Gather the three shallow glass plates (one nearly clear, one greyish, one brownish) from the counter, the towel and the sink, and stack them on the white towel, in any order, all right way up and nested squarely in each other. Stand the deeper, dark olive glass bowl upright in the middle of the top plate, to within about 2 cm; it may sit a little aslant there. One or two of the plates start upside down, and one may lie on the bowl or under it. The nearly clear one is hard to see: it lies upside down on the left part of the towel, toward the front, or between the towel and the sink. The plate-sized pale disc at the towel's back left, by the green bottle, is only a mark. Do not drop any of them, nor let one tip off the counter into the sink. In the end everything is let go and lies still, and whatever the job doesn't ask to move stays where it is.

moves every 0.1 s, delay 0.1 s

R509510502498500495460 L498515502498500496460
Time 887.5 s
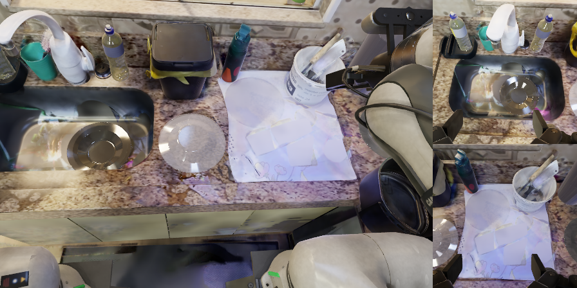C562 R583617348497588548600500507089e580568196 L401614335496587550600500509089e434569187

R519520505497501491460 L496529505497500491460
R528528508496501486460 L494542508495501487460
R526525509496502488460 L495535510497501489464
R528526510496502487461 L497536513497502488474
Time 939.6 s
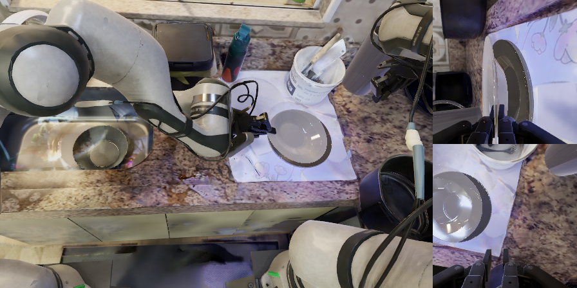C562 R625644363510599503595490530019e576540255 L567690361590543508457590497006e442580315

L524470508500499487494
L522473506500499488494
L517480503500500491494
L512486500499500493494
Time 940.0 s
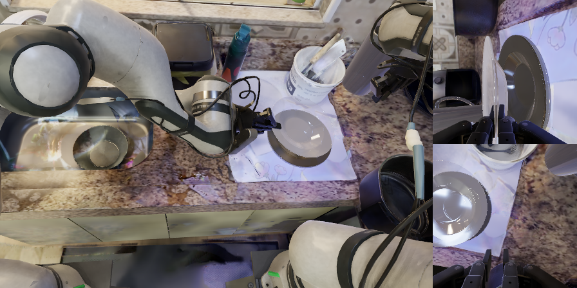C562 R625644363510599503595490530019e576540255 L570685363592537510463593497006e442581315

L507493499499501496494
L503497498
hold
hold
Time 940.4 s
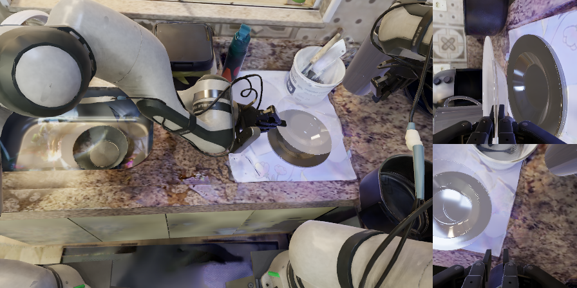C562 R625644363510599503595490530019e576540255 L573683364594533509468595496006e442581315

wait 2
L501512497
L503525495
L504532495
L504535496
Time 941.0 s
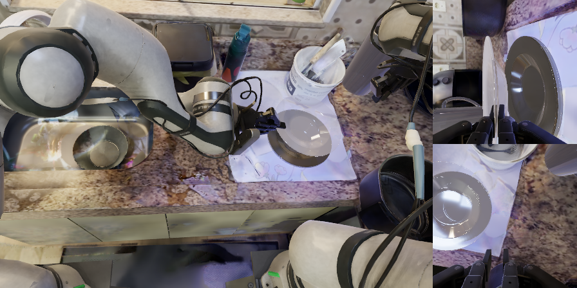C562 R625644363510599503595490530019e576540255 L573687362594533508467594496006e443583316

L504531500
L503526502
L503516504
L503508504
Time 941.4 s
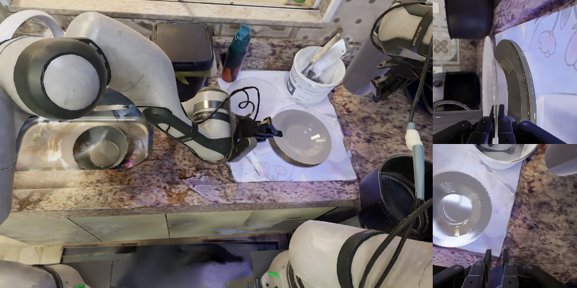C562 R625644363510599503595490530019e576540255 L573696361594533508467594496006e445589319

L503502503
L502499502
L502499501501499500514
L501500500501499500513
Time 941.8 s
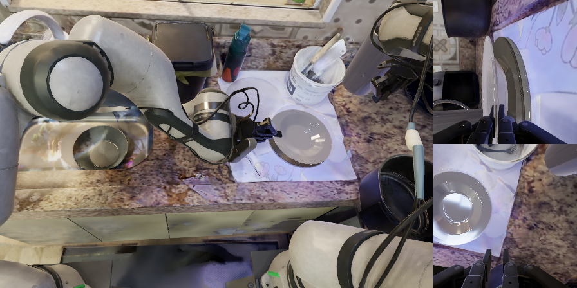C562 R625644363510599503595490530019e576540255 L574696362594533508467594496006e445590319

L501500500501499500513
L499502498
L499503498
L499503498
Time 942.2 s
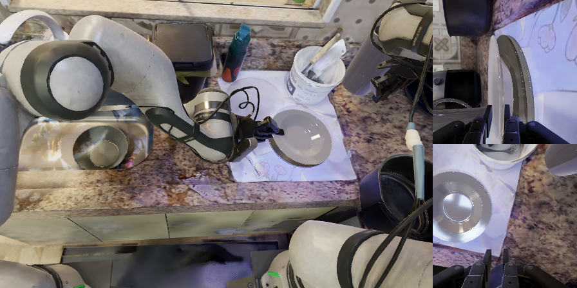C562 R625644363510599503595490530019e576540255 L574696363594532509468595497019e445590319

L499503498
L498503498
L498503498
L498503498
L498503498
L498502499
L499501499
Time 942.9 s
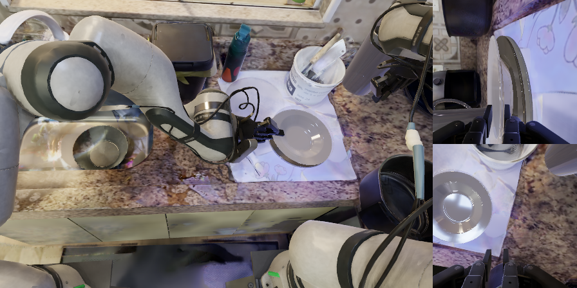C562 R625644363510599503595490530019e576540255 L574696362594532509468595497019e445590319

L491501499
L483500499
L476500498
L470497499
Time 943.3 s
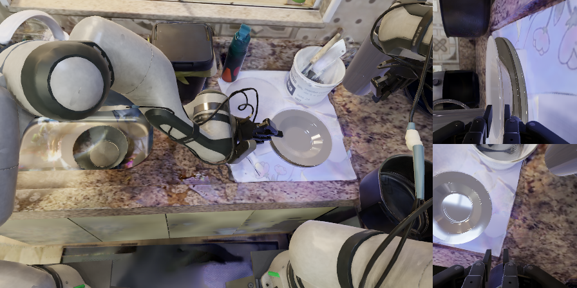C562 R625644363510599503595490530019e576540255 L573697362594533509468595497019e445590319

L464497497
L461497496
L456495494499501504500
L453493492499501508500
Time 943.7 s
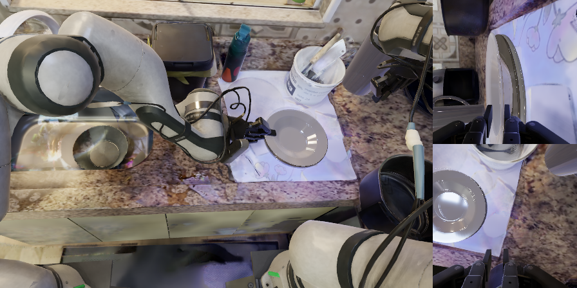C562 R625644363510599503595490530019e576540255 L566697363594533511467594496019e441587319

L451486491499502510500
L450480490499502512500
L447467491498502510521
L445456491498502508521
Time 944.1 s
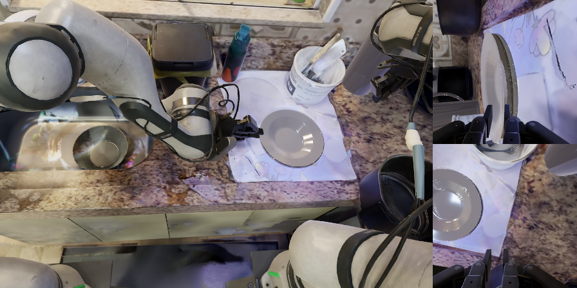C562 R625644363510599503595490530019e576540255 L556695363591539511461592497021e436580316

L441465489497502508518
L438479486497501508509
L438491483496501508500
L454496482496502506500
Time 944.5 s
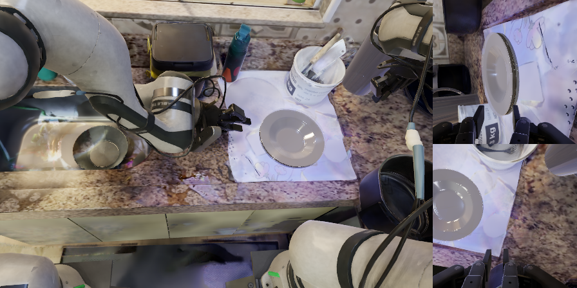C562 R625644363510599503595490530019e576540255 L539686363588547512453588496041e430567307

L456497482496502505500
L455497483497502505500
L450497484497502505500
L458496486497502504500
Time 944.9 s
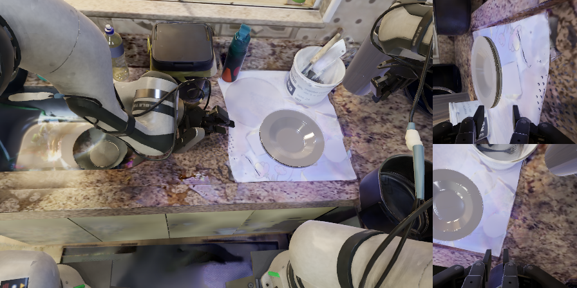C562 R625644363510599503595490530019e576540255 L529688361585551512449586496041e427562303

L456495486496502504500
L455495485496502504500
L450496484496501505500
L459496485496501504500
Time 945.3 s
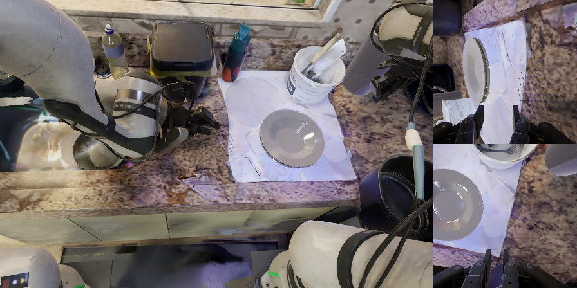C562 R625644363510599503595490530019e576540255 L515688360582556511444583495041e424557297

L457496484496501504500
L456496484496502504500
L450497483496502505500
L459496485496501504500
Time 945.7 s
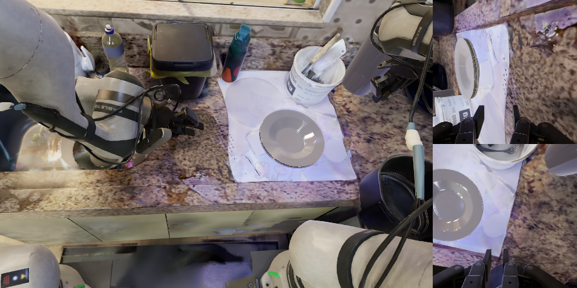C562 R625644363510599503595490530019e576540255 L505689358580559511441580495041e423554293

L458496484496501504500
L457496483496501505500
L452497482496501505500
L460497483496501504500
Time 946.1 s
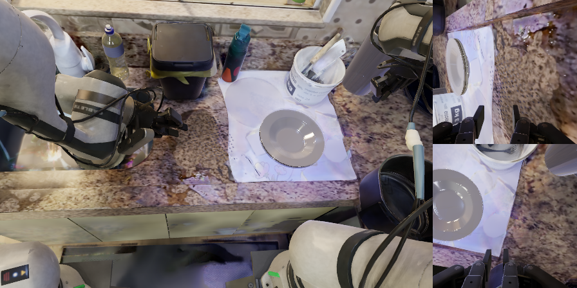C562 R625644363510599503595490530019e576540255 L491690357576564512436577494041e421551288

L459497483496501504500
L457498482496502505500
L452498482495501505500
L461497483495501504500
